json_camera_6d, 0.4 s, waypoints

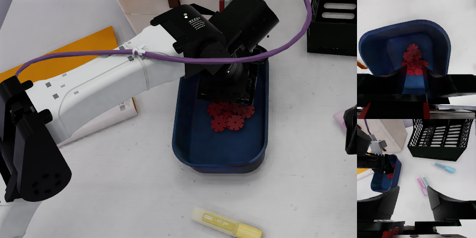R 269 -8 552, -4 -59 81, 100 -1 4, 82. L 96 -40 761, 28 6 96, 95 14 -29, 45. Camera 689, -27 -45 -85
{"right": {"position": [0.269, -0.008, 0.552], "rotation": [0.012, -0.809, -0.588, 0.999, -0.012, 0.038], "gripper": 0.082}, "left": {"position": [0.096, -0.040, 0.761], "rotation": [0.150, -0.989, 0.018, 0.947, 0.138, -0.290], "gripper": 0.045}}

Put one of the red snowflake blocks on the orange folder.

{"right": {"position": [0.269, -0.008, 0.552], "rotation": [0.012, -0.809, -0.588, 0.999, -0.013, 0.038], "gripper": 0.082}, "left": {"position": [0.097, -0.078, 0.771], "rotation": [0.056, -0.988, -0.142, 0.965, 0.090, -0.246], "gripper": 0.044}}
